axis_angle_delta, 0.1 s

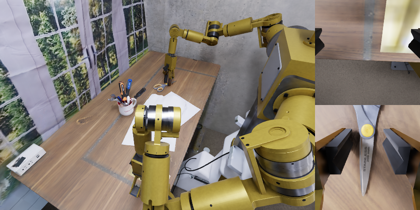R 582 -280 20, 6 9 -99, 85 -52 0, 37. L 354 497 110, 2 2 -100, 1 -100 -2, 91. Camera 193 720 781, 31 -66 -68, -91 -42 -1

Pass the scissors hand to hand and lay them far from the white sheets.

right position: 0.0 0.0 -0.3; rotation: -0.64 -0.18 -0.74 0.6; gripper: 3.6
left position: 0.0 0.0 0.0
